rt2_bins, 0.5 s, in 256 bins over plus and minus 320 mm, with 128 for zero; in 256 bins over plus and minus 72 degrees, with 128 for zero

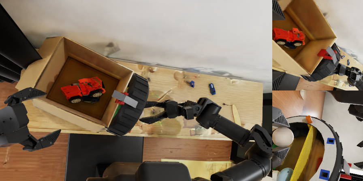R 256 -37 170, -23 95 -20, 96 26 12, 47. L 249 302 394, 28 -57 -77, -90 -44 0, 108. Camera 277 230 1019, 9 -27 -96, 8 -96 28

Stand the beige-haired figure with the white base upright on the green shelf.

0 124 146 129 128 128 128 254 128 128 128 128 128 128 1
